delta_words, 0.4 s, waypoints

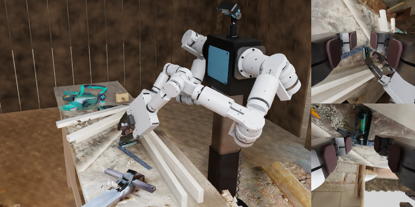R -149 829 1729, -49 77 -40, 63 0 -77, 64. L -160 705 1507, -50 68 54, -26 -71 66, 41. Camera 878, 0 34 94, 100 0 0

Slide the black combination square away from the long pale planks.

R left 10 down 28 near 5 tipright 1 open 2 L right 0 tipaway 0 close 1
